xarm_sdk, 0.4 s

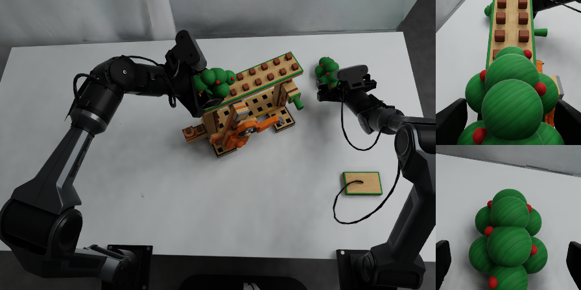R 531 -282 53, 84 20 -50, 23 -97 1, 99. L 371 69 284, 30 -65 -70, -91 -42 0, 73. Camera -2 -2 869, 37 8 -93, 2 -100 -8
right.set_servo_cartesian([530.9, -282.3, 53.4, 179.3, -60.1, 14.2])
right.set_gripper_position(843)
left.set_servo_cartesian([370.7, 69.3, 284.2, -180.0, -45.6, -65.4])
left.set_gripper_position(625)

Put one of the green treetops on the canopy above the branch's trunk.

right.set_servo_cartesian([530.9, -282.4, 53.4, 179.4, -60.1, 14.0])
right.set_gripper_position(850)
left.set_servo_cartesian([369.5, 70.5, 278.7, -180.1, -45.6, -65.1])
left.set_gripper_position(275)
